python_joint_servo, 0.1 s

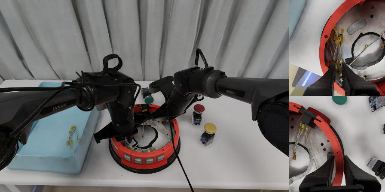R joints 24 124 -89 -1 41 -5, 451 -101 62, 32 12 -94, 47 -88 5, 17. L joints -38 121 -93 2 64 -69, 345 40 75, 8 0 -100, 49 -87 4, 12. Camera -2 -16 552, 75 0 -66, -1 -100 -1
right.servo_j([0.419, 2.164, -1.561, -0.017, 0.721, -0.083])
right.gripper.move(0.017)
left.servo_j([-0.664, 2.116, -1.626, 0.038, 1.117, -1.205])
left.gripper.move(0.012)

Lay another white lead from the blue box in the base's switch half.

right.servo_j([0.413, 2.173, -1.562, -0.009, 0.736, -0.068])
right.gripper.move(0.013)
left.servo_j([-0.654, 2.033, -1.609, 0.035, 1.102, -1.202])
left.gripper.move(0.011)
